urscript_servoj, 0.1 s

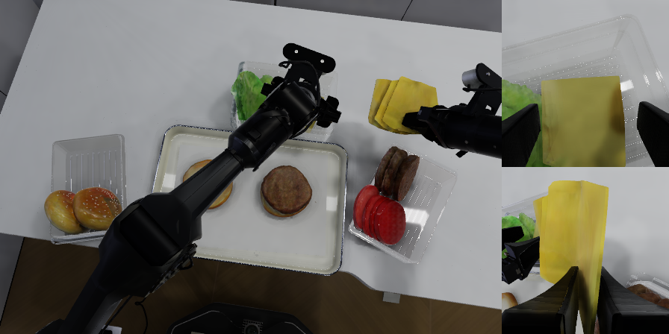R joints -4 107 -86 45 57 -19, 456 -212 149, 42 53 -74, 3 -82 -57, 12. L joints -36 137 -132 11 57 -25, 509 -30 74, 52 -14 -84, -26 -96 0, 75. Camera 142 17 755, 30 5 -95, 15 -99 0
servoj([-0.0636, 1.8665, -1.4960, 0.7833, 0.9900, -0.3319]) # right
rq_move(223) # right
servoj([-0.6305, 2.3935, -2.3002, 0.1918, 1.0023, -0.4348]) # left
rq_move(63) # left

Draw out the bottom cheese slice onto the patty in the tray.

rq_move(236) # right
servoj([-0.6298, 2.4766, -2.4163, 0.2010, 1.0559, -0.4213]) # left
rq_move(76) # left
